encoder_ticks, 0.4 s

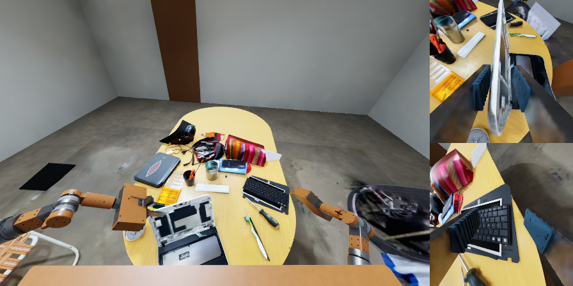R joints 98 -82 -61 -92 32 66 7, 501 -465 84, 72 10 -69, -42 -73 -54, 58. L joints -102 -37 142 -137 -48 49 5, 351 213 228, 20 -71 -68, -94 -34 7, 27. Torso joints 261. Base. Camera 55 -1 820, 78 -1 -63, 0 -100 1
3166,1111,1359,1006,2407,2794,2131,58,891,1624,3667,486,1507,2604,2102,27,261,0,0,2048

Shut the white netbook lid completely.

3166,1111,1359,1006,2407,2794,2131,58,970,1628,3664,428,1628,2591,2074,27,261,0,0,2048
